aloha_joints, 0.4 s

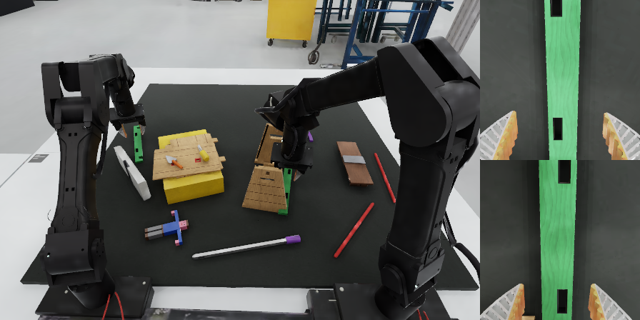R joints 32 106 71 -49 5 40, 312 -118 69, 13 -2 -99, -17 -99 0, 35. L joints 10 144 131 -69 -1 -11, 511 384 62, 12 5 -99, 36 -93 0, 49. Camera -208 -4 563, 76 3 -65, 4 -100 0
[0.180, 2.519, 2.290, -1.197, -0.015, -0.184, 0.54, 0.552, 1.858, 1.247, -0.854, 0.087, 0.693, 0.38]

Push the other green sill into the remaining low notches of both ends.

[0.180, 2.554, 2.245, -1.108, -0.014, -0.184, 0.53, 0.552, 1.858, 1.247, -0.854, 0.087, 0.693, 0.39]
